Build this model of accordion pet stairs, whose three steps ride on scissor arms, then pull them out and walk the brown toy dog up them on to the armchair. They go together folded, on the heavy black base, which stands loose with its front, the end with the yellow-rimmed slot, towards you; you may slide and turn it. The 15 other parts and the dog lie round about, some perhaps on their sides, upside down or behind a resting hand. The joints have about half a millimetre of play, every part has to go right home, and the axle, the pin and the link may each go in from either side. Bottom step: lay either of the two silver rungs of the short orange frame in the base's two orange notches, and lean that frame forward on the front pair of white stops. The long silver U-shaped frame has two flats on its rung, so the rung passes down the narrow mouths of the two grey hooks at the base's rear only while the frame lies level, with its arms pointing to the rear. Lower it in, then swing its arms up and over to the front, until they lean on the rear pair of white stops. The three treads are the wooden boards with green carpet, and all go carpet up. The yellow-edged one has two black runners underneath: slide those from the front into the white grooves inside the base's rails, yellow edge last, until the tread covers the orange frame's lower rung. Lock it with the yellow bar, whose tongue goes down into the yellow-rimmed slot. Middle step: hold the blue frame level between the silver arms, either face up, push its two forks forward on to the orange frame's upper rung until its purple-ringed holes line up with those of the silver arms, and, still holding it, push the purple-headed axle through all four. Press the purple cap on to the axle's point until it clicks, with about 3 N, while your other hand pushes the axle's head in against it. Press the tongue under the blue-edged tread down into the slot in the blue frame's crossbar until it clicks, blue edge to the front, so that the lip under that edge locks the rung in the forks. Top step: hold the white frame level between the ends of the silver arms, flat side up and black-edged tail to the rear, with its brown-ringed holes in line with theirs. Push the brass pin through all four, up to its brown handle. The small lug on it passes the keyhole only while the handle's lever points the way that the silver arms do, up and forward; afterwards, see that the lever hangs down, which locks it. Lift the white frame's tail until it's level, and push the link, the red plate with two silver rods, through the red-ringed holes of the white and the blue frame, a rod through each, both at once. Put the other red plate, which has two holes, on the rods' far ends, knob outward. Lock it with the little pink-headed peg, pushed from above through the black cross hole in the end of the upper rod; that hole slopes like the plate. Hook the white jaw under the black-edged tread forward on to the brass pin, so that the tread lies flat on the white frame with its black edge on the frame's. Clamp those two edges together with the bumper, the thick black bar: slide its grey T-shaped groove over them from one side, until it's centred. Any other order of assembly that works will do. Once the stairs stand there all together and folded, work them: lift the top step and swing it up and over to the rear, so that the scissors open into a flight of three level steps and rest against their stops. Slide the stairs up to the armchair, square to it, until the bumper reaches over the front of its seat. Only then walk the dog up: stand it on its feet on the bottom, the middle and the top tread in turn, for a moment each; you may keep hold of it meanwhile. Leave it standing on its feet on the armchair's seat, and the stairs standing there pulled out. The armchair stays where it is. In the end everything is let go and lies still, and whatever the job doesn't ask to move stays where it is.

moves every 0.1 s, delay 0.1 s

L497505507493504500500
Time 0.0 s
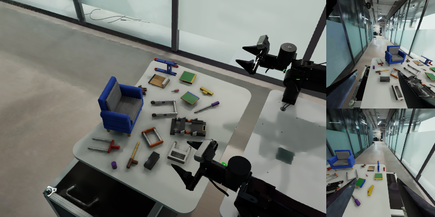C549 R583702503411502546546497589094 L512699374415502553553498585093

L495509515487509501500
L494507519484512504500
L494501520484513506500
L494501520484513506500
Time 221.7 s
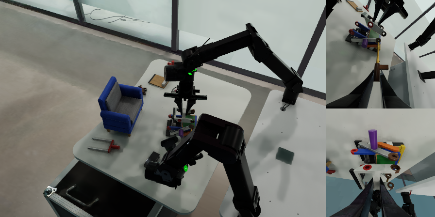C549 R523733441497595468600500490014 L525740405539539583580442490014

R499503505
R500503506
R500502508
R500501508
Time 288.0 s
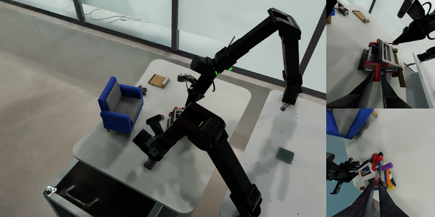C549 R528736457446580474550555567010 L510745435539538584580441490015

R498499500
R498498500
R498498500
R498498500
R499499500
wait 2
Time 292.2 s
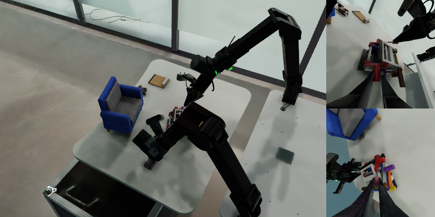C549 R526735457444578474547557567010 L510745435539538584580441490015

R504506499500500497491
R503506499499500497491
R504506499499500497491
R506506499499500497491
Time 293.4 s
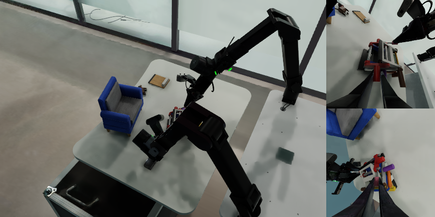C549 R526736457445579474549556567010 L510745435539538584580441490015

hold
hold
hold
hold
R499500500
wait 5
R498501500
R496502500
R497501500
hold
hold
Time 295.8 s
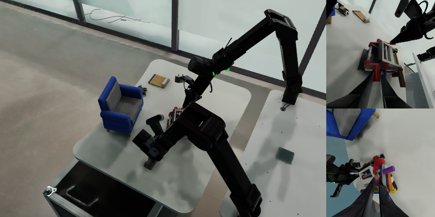C549 R525737457445579473549556567010 L510745435538538584580441490015

R495502501
R495502501
R495502501
R495502501
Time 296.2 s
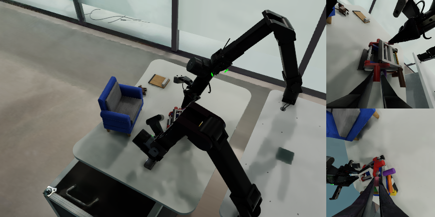C549 R523738457446579473549556566010 L510745435538538584580441490015

R496501501
R497500501
R497499501
R497499501
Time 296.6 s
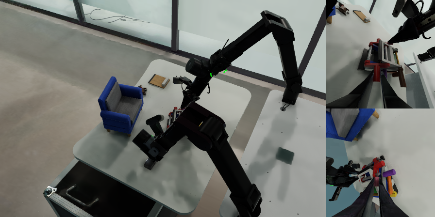C549 R523739457446580473549556566010 L510745435538539584580441491015

R497499501
R497499501
R498499501
R498499501
R498499501
R498499500501501501517 L500499500500500500515
R498499500501501501517 L500499500500500500515
R499499500500500500512 L500499500500500500511
R505502499
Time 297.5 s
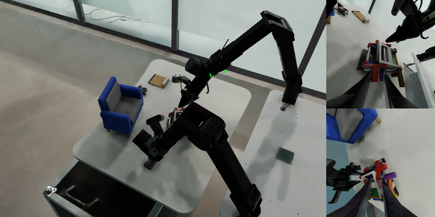C549 R521738457443578475548556567024 L511745435539537584580441489028

R506504499499500497500
R505503499
R503502499
R502501499
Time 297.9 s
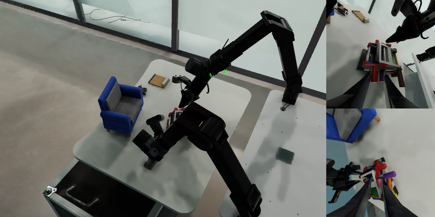C549 R522738457444579474549556567025 L511745435539537584580440489028

L498501500
hold
hold
hold
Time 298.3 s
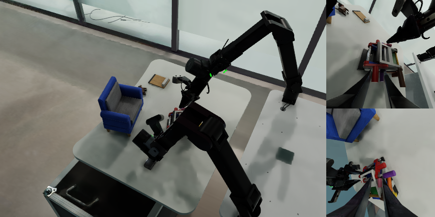C549 R522739457445579474549556567025 L510745435539538584580441490028

hold
R503494513503499499500 L495495489500500502500
R506487527505499498500 L489489478500500504500
R504484529506499499500 L489489477500500504500
R497492531508498499516 L492492482500501507500
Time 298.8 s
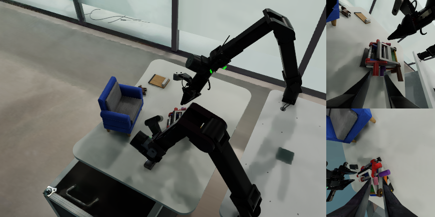C549 R524737463447581476550553568025 L508742430537540584582444491028

R493501533511496497516 L496494486500502510500
R491507539513497496508 L494493487500501513500
R492509540513497495517 L494494487499501513500
R492509539513497495516 L493495487498501512500
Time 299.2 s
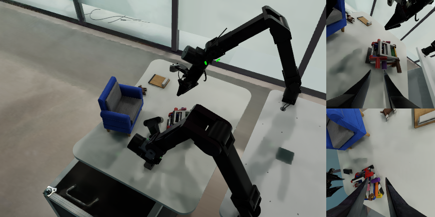C549 R520736475450585484550543575044 L505738425532544584589456489028

R491508539513497495508 L493495487498502512500
R492508540513497495517 L493495486498502512500
R492508540513497495517 L493494486498502512500
R492508540513497495509 L494494486498503512500
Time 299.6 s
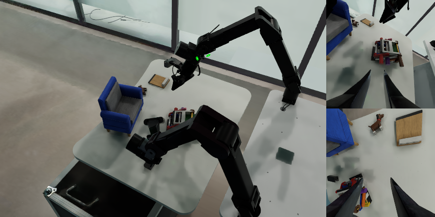C549 R516739489455589496549529582067 L502735421526551582595471488028

R492508540513497495509 L494495486497503512500
R492508539513497495508 L493495486497503512500
R493507535512497495505 L493495488497503510500
R496505526509497496500 L495497491498503507500
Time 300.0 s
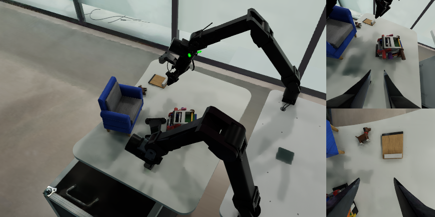C549 R512741503460591507547514587079 L499732416520557579598486485028

R497507519506498497500 L497497493498502506500
R496509516505499498500 L497497493498502506500
R496510516505499498500 L496497493498502505500
R496508514504499498500 L497498494498502504500
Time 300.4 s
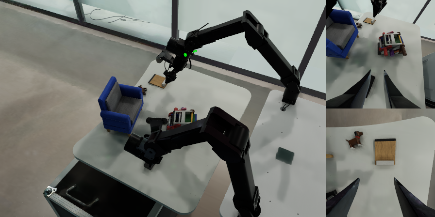C549 R510744510462592512545507589080 L498731413518561577598494482028

R497505512504499499500 L498498495499501503500
R498504511503500499500 L498498496499501502500
R497504511503500499500 L498499496499501502500
R497504510503500499500 L498499496499501502500
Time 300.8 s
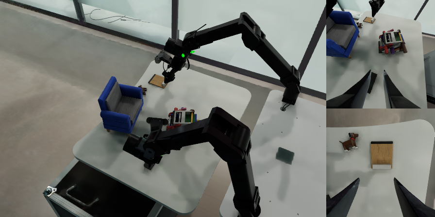C549 R509746513463592514545504589080 L497730412517563576598498480028

R498504509503499499500 L498499497499501502500
R499503508503499499500 L498499497
R500502507 L499500498
R500501505
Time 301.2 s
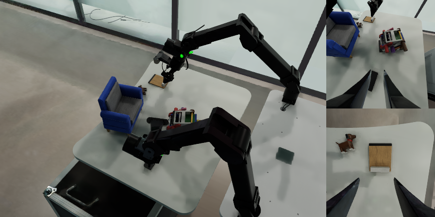C549 R508748515464592515544502590080 L496729411516564575598500479028

R500500504
R500500504
R500500504
R500500504
R501500503
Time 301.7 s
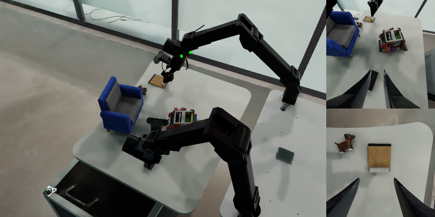C549 R508748515464592516544502590080 L496729411516564575598500479028

R501500502
hold
hold
hold
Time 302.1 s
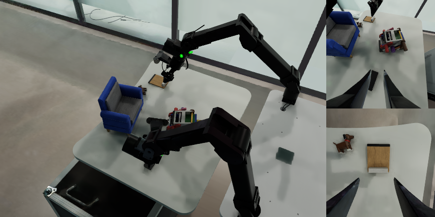C549 R508748516464592517544501590080 L496729410516564575598500479028

hold
R497507502
R495512503
R494515503500501500500
R495512503
R496505502
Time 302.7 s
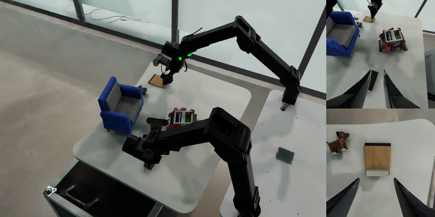C549 R507753516465592517544500590080 L496729410516564575598500479028

R496503502
R495504502
R496506502
R496506502
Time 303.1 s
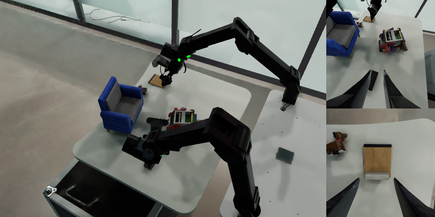C549 R506755517465592517544500590080 L496729410516564575598500479028

R496506502
R496505502
R497503501
R498500501
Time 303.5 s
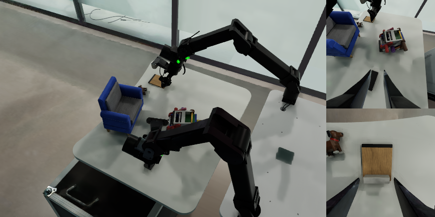C549 R506757517465592517544500590080 L496729410516564575598500479028

R498499501
R498499500
R498499500500501501460
R498499500500501501460
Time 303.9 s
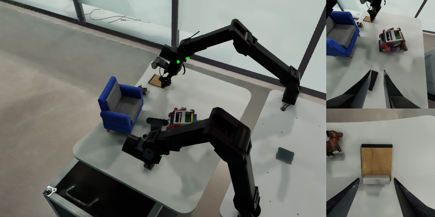C549 R505757517465592517544500590073 L496729410516564575598500479028

R499499501500500500460
R499499501500500500460
R500500499500500500460
R501501499500500499460
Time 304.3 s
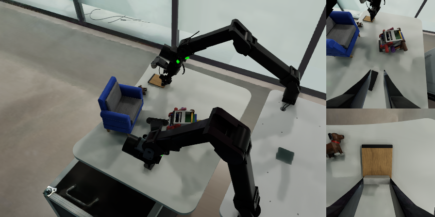C549 R505757518464592517544500590057 L496729410516564575598500479028

hold
hold
hold
hold
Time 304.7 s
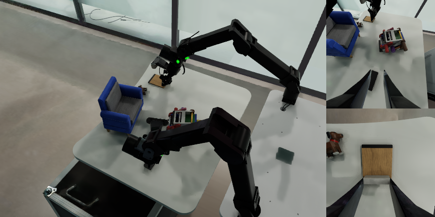C549 R505757518465592517544500590057 L496729410516564575598500479028

hold
R503491497497501500490 L511500511505500503500
R506481493495502499490 L522499521509501506500
R508473490493502499490 L526495529513502508500
R508474488490503499490 L524492531515502508518
R510480486488504499490 L524493530514501508518
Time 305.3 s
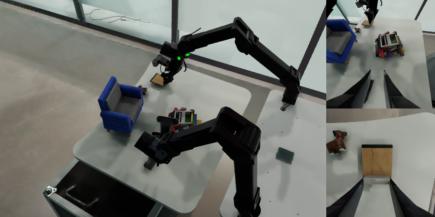C549 R508752516468594513546504589057 L505731417513558581597508478032

R513486484487505498490 L524492530514501508509
R514487483487505498490 L523491530515501508519
R513487483486505498490 L523492529514500508519
R513487482486505498490 L522493529514500509510
